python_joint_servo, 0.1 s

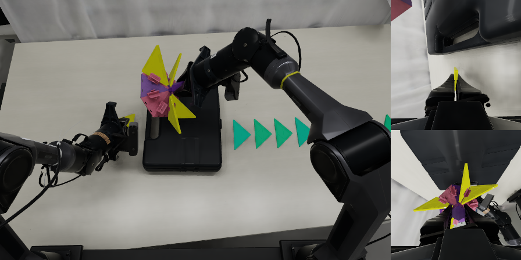R joints 25 115 -95 38 57 108, 392 0 192, 13 61 -78, -98 18 -2, 26. L joints -20 111 -32 1 -36 81, 376 163 43, 75 -27 -61, -62 7 -78, 4. Camera -4 2 762, 44 -5 -90, -3 -100 4
right.servo_j([0.432, 2.002, -1.657, 0.661, 0.990, 1.886])
right.gripper.move(0.026)
left.servo_j([-0.346, 1.934, -0.552, 0.010, -0.626, 1.418])
left.gripper.move(0.004)

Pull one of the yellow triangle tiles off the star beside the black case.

right.gripper.move(0.000)
left.servo_j([-0.346, 1.934, -0.552, 0.008, -0.627, 1.421])
left.gripper.move(0.000)
